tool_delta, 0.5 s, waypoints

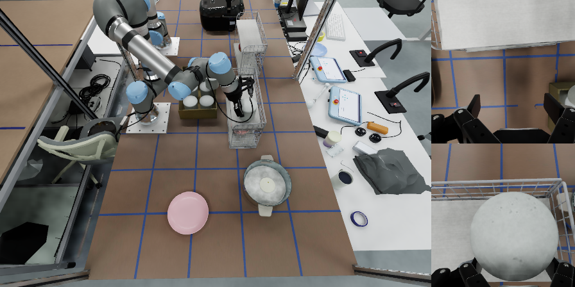R 125 760 623, 37 93 1, 2 1 -100, 80. L 80 656 1368, 4 100 0, -2 0 -100, 87. Camera 1008, -1 87 49, 100 1 0

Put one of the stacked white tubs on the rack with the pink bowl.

R499501503500500500465 L500500500
